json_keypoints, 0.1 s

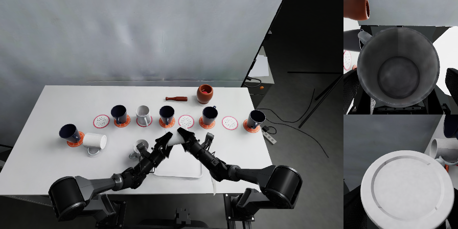R 275 -33 220, 77 64 -2, 2 -6 -100, 79. L 249 19 221, 77 -64 8, -4 7 100, 99. Camera -94 26 952, 55 -2 -84, -4 -100 0
{"right": {"points": [183.1, -109.8, 222.8, 274.4, -30.0, 269.5, 276.3, -36.1, 170.3]}, "left": {"points": [157.2, 95.3, 212.2, 247.1, 23.4, 280.6, 251.6, 14.7, 161.9]}}

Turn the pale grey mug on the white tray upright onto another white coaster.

{"right": {"points": [183.1, -109.8, 222.8, 274.8, -31.2, 249.0, 275.8, -34.8, 190.4]}, "left": {"points": [173.0, 81.7, 212.5, 263.4, 8.8, 279.5, 266.9, 1.6, 160.0]}}
